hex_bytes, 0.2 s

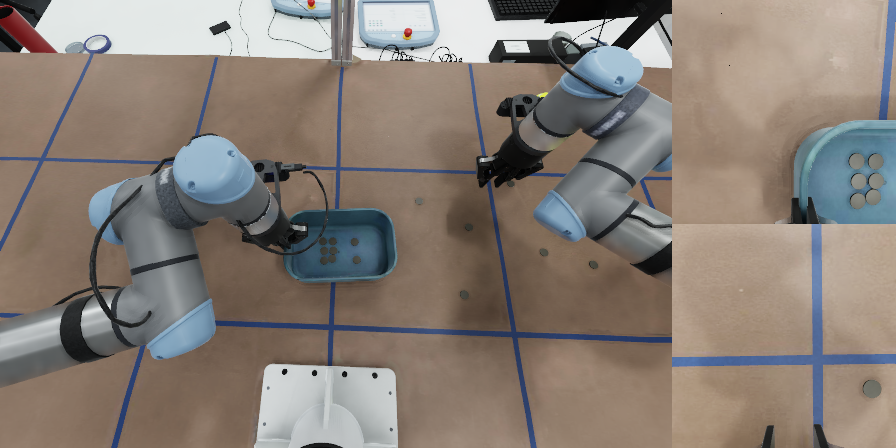R 371 594 336, 1 100 0, 100 -1 -3, 35. L -108 579 177, 11 99 1, 99 -11 4, 7. Camera 647, 0 93 36, 100 0 0

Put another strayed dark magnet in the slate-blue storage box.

8659E88508158018219B0800800800800800800FFF
